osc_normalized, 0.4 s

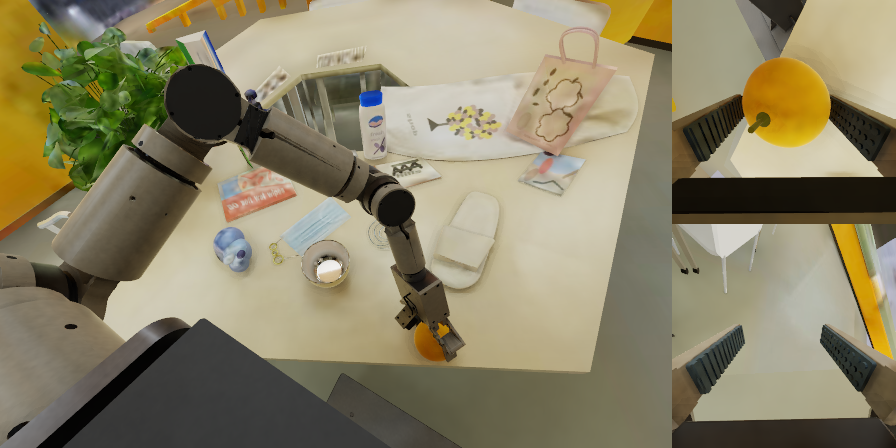R 465 -620 248, 62 -8 -78, 50 -73 47, 75. L 366 18 26, -20 -36 -91, 46 79 -41, 76. Base. Head 32 58. Camera 210 29 624, 42 40 -81, 50 -85 -17

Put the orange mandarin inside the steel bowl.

[0.000, 0.000, 0.000, 0.000, 0.000, 0.000, -0.99, -0.006, -0.007, -0.015, 0.000, 0.000, 0.000, -0.32, 0.000, 0.000, 0.000, 0.000, 0.000]
